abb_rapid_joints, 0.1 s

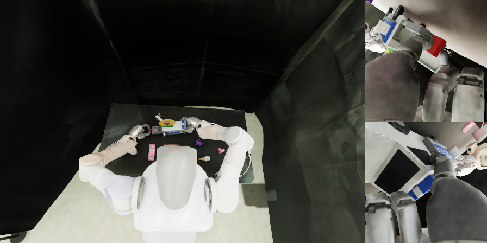R joints 102 -24 -59 81 -38 -30 12, 499 -46 79, -5 58 -81, -100 -10 -1, 73, tips -57 -57 202, -56 -147 200, -22 -78 98, -3 -80 91, 16 -86 80. L joints 59 -57 -10 78 -62 -35 19, 477 228 45, 29 -70 -65, 95 26 14, 20, tips -42 81 194, -40 109 194, -25 78 97, -3 80 94, 15 86 83. Camera -11 -22 1219, 44 -1 -90, 1 -100 2
T_ROB_R: MoveAbsJ [101.6,-24.3,-59.0,80.6,-38.5,-29.5,11.7], vmax, fine, tool0;
T_ROB_R: g_MoveTo 73.0;
T_ROB_R: Set_thumb [-57.1,-56.7,201.6];
T_ROB_R: Set_index [-56.0,-146.9,200.3];
T_ROB_R: Set_middle [-21.8,-78.4,97.5];
T_ROB_R: Set_ring [-2.5,-79.6,90.8];
T_ROB_R: Set_little [15.6,-85.7,80.4];
T_ROB_L: MoveAbsJ [59.5,-57.1,-10.3,77.8,-61.8,-34.6,19.5], vmax, fine, tool0;
T_ROB_L: g_MoveTo 19.9;
T_ROB_L: Set_thumb [-41.8,81.5,193.9];
T_ROB_L: Set_index [-40.3,109.5,193.6];
T_ROB_L: Set_middle [-24.6,78.5,97.5];
T_ROB_L: Set_ring [-2.8,80.0,93.5];
T_ROB_L: Set_little [15.0,85.6,82.9];

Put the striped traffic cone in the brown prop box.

T_ROB_R: g_MoveTo 53.8;
T_ROB_R: Set_thumb [-57.0,-56.6,201.6];
T_ROB_R: Set_index [-56.0,-146.8,200.3];
T_ROB_L: MoveAbsJ [59.2,-57.9,-10.2,77.5,-61.3,-34.2,20.8], vmax, fine, tool0;
T_ROB_L: g_MoveTo 22.2;
T_ROB_L: Set_thumb [-41.5,82.1,193.6];
T_ROB_L: Set_index [-40.1,108.7,193.3];
T_ROB_L: Set_ring [-2.8,80.1,93.4];
